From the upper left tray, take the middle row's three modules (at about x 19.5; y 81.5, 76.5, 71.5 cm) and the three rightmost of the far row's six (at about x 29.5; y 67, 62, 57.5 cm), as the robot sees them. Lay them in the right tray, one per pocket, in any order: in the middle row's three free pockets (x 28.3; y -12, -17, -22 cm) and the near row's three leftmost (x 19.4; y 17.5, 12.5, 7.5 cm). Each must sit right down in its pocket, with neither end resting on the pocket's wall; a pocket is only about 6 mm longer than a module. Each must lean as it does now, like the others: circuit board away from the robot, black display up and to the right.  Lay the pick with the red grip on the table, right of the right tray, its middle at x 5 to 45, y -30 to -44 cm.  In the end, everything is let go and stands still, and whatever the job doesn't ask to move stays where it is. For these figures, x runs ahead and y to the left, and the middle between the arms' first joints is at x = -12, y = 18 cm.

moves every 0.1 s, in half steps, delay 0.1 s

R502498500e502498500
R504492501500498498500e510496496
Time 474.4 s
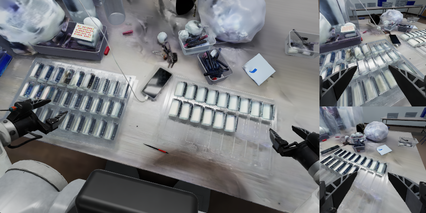C567 R608668298486556582599504515080e562655197 L407668322546560566582501443080e417650215

R509484505501498494500e519490493
R515476505502496489500e527484489
R517466507502494487500e536480487
R521458513502494486500e546472486
R519450517501492484500e556464484
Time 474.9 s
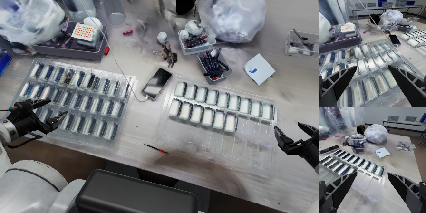C567 R611662300487555582598497517080e567652195 L407668322546560566582501443080e417650215

R516444520501490482500e562456485
R512436524500488480500e567448486
R505434528500486478500e571440489
R498430535500482478500e574432491
R487430539500480478500e575422497
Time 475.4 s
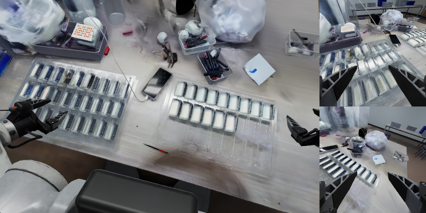C567 R614647306488555583595482526080e582640192 L407668322546560566582501443080e417650215

R477430545500480478500e574414503
R462434549498478478500e571406510
R449438554497476480500e569398520
R435446556495476481500e564392529
R423456556493474483500e556386541
